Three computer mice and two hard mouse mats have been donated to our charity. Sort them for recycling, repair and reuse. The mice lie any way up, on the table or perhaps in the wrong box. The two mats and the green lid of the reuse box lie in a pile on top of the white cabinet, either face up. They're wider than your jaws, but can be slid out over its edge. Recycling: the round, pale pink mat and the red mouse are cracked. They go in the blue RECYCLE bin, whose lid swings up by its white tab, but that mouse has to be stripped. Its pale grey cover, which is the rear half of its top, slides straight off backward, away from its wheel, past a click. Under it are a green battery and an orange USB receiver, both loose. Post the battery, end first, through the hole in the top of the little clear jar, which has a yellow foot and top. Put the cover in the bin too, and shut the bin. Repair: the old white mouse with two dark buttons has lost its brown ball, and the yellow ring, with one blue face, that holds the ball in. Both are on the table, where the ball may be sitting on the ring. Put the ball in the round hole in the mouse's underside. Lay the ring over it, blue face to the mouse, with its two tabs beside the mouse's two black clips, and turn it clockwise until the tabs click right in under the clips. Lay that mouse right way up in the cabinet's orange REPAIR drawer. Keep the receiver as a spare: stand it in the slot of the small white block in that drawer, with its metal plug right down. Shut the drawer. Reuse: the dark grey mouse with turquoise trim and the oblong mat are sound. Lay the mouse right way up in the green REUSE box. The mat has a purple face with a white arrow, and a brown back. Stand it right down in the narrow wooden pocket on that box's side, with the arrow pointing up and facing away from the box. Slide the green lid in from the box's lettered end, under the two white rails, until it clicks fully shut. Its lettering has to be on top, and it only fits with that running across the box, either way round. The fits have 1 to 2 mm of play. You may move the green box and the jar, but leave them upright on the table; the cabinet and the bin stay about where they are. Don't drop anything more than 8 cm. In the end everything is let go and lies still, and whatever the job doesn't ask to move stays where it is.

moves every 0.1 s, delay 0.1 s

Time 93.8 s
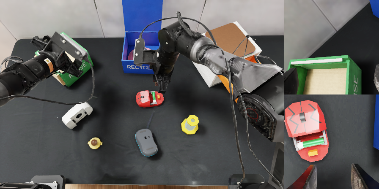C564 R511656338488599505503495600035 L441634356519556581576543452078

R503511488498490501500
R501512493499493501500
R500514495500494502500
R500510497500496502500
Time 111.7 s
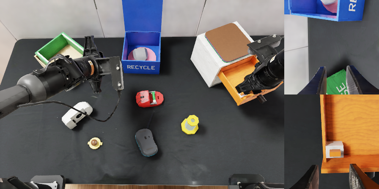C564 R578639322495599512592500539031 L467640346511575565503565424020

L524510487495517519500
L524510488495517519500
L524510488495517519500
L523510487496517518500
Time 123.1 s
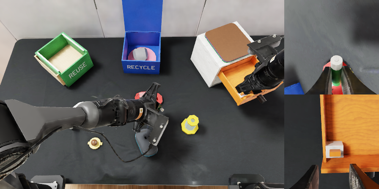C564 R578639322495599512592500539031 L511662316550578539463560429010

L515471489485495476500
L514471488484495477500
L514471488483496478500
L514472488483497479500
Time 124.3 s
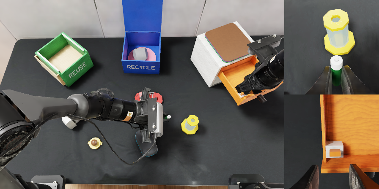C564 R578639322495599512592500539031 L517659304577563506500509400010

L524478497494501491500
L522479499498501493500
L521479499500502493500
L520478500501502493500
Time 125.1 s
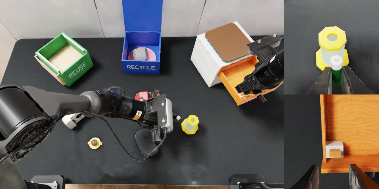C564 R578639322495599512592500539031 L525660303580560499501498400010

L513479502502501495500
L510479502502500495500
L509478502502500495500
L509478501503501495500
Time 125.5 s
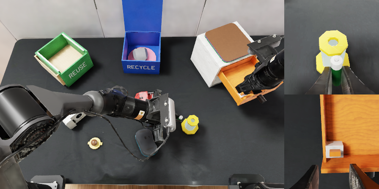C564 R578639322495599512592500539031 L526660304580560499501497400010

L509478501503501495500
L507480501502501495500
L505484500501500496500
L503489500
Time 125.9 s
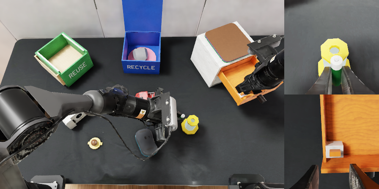C564 R578639322495599512592500539031 L528657304582558500501499400010

L502494499
L501497499
hold
hold
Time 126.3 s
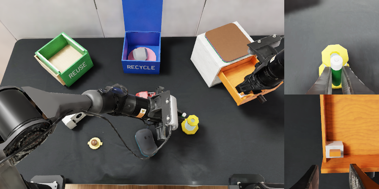C564 R578639322495599512592500539031 L529655304583556500501499400010

hold
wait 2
L507502499
L514503499
L519505499
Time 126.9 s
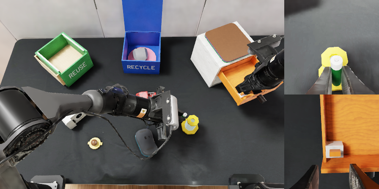C564 R578639322495599512592500539031 L531653304584555500500500400010

L518510500
L510512501500499503500
L506512502500499503500
L504511503500499503500
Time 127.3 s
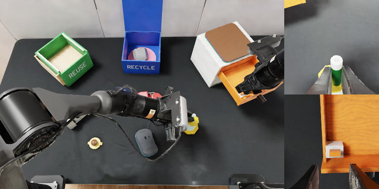C564 R578639322495599512592500539031 L536654303584554499499500400010

L505511503499498503500
L505512503499498503500
L504512503499499503500
L504512503
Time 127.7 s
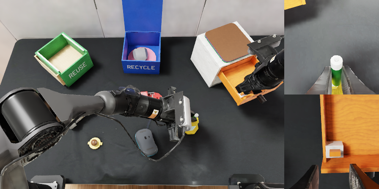C564 R578639322495599512592500539031 L538654303584554499499500400010

L502512503
L501513502
L500515501500499503500
L499515502
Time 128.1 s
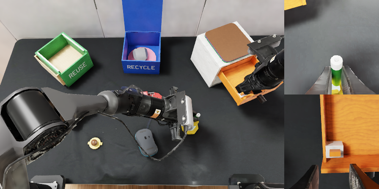C564 R578639322495599512592500539031 L539655304584554499499499400010

L498516502
L498516502
L498514501
L498512501
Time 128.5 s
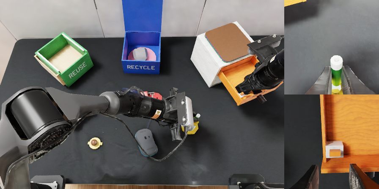C564 R578639322495599512592500539031 L540657304584554500500499400010

L497511500
L497511500
L497511500
L497511500
L497509500
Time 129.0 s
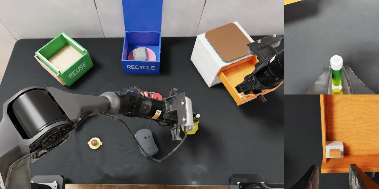C564 R578639322495599512592500539031 L539658304584555500500499400010

L498507500
L498507500
L498507500
L498506500
L498506500
L498506500
L498505500
L498504500
L499504500
L499504500
L499503500
L499503500
L499503499
L499503500
L499503500
L499502499
L499502500
L499502500
L499502500
L499502500
L499502500
L499499500
L499497500
L499494500
L499492500
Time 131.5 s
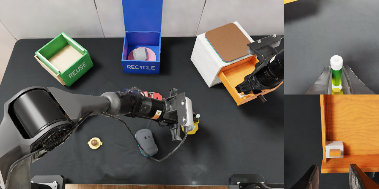C564 R578639322495599512592500539031 L540658304584555500500499400010

L499492500
L499493500
L499493500
L499493500
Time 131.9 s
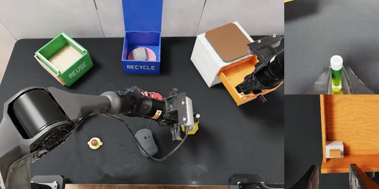C564 R578639322495599512592500539031 L539658304583555499500498400010

L499493500
L499493500
L500493500
L500493500
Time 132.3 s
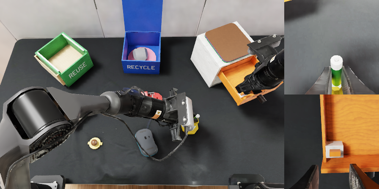C564 R578639322495599512592500539031 L539658304582557500500499400010

L502491499
L506486500500501495500
L506486500500501495500
L506486500500501495500
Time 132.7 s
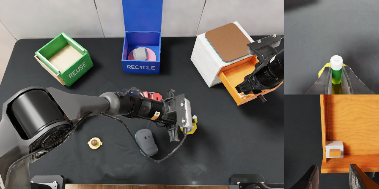C564 R578639322495599512592500539031 L537660304581559500501499400010

L505488501501500496500
L504491501501500497500
L503494502
L502498501
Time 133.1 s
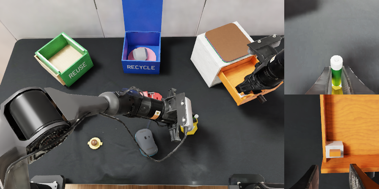C564 R578639322495599512592500539031 L539657304583556500500499400010

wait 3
L499500500
L498499500
L496499499
L494500499
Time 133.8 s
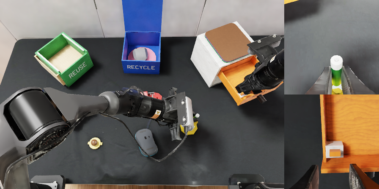C564 R578639322495599512592500539031 L539656304583556500500500400010

L494502499
L495503499
L496503499
L497503499
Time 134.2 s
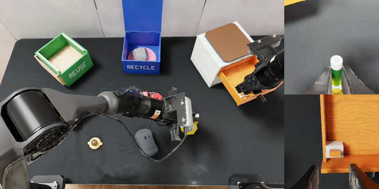C564 R578639322495599512592500539031 L539656304583556500500501400010

L497503499
L496503499
L497503500
L498502500
hold
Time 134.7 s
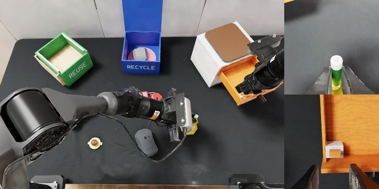C564 R578639322495599512592500539031 L538657303583556500500500400010

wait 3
L500501501
L500501502
L500503502
L501504501
L501504500
L501504500
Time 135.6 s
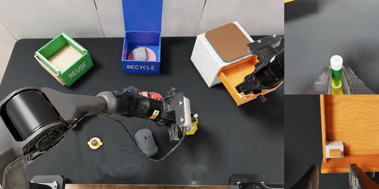C564 R578639322495599512592500539031 L538656304583556500500500400010

L501505500
L500505500
L500505500
L501504500
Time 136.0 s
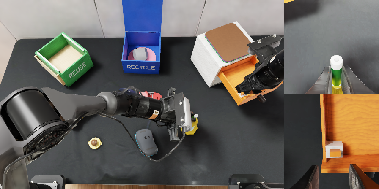C564 R578639322495599512592500539031 L538657304583556500500500400010

L501502500
hold
hold
hold
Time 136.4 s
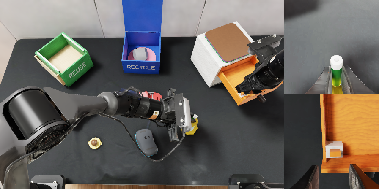C564 R578639322495599512592500539031 L538658304583556500500500400010

L501501501
L501504501
L500506500
L500506500
L500504499
L500502499
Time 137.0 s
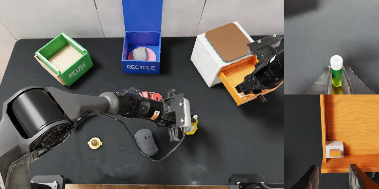C564 R578639322495599512592500539031 L538659304583556500500500400010

hold
hold
hold
L499501499500500500514
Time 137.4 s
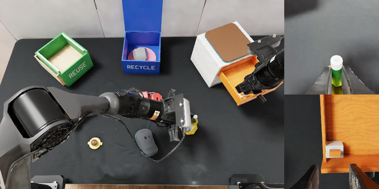C564 R578639322495599512592500539031 L538659304583556500500500400010

L499501500500500500509
hold
hold
L499501499
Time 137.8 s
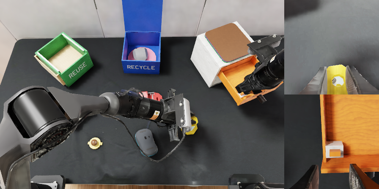C564 R578639322495599512592500539031 L538659304583556500500500400019

L499501499
hold
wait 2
L493490499
L485480500
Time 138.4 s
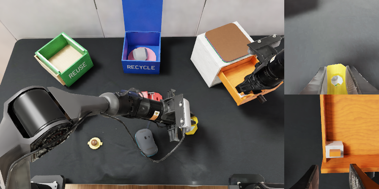C564 R578639322495599512592500539031 L538660304583556500500500400019

L480469501
L478462501
L485473500
L493485500
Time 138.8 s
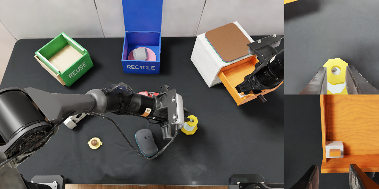C564 R578639322495599512592500539031 L531650304583556500500500400019

L498494500
L499495500
L499495500
L499495501
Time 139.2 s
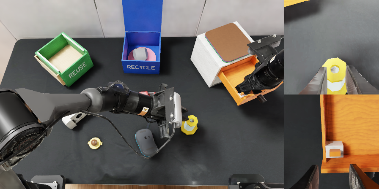C564 R578639322495599512592500539031 L531650304583556500500499400019

L500496501
L500497501
L500498500
hold
